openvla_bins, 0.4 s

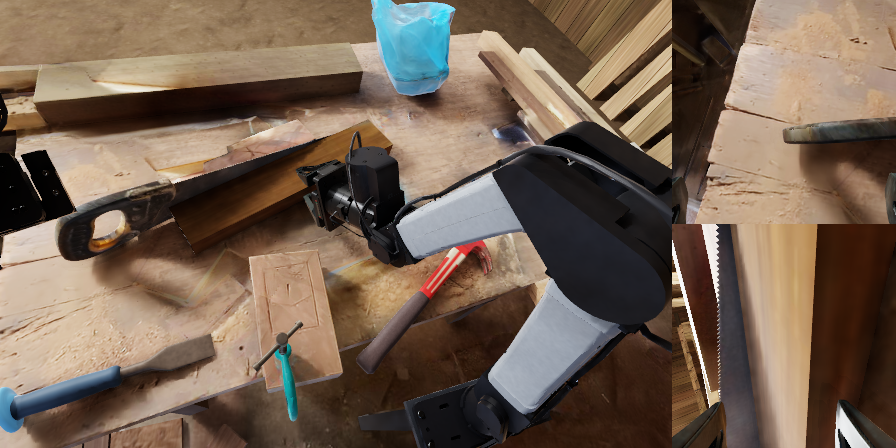R -52 -72 632, -64 -36 68, 17 80 58, 54. L -363 -15 373, -46 1 89, 82 -39 43, 98. Camera 567, 13 -50 -85

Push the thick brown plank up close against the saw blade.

128 127 127 129 128 128 141 127 142 136 115 130 130 254
